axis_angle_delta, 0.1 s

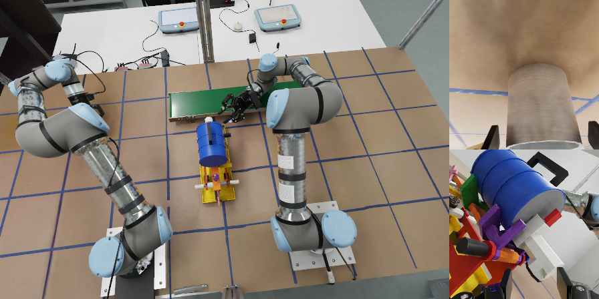R 526 -48 149, -59 81 2, 57 40 72, 48. L 600 589 61, -68 -18 -71, 25 -97 1, 87. Camera -36 -11 1019, 42 -3 -91, -11 -99 -2

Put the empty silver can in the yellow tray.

right position: 0.0 0.0 0.0; rotation: -0.17 0.95 0.26 0.1; gripper: 4.8
left position: -0.3 0.0 -0.2; rotation: 0.04 -1.00 0.09 0.1; gripper: 8.8
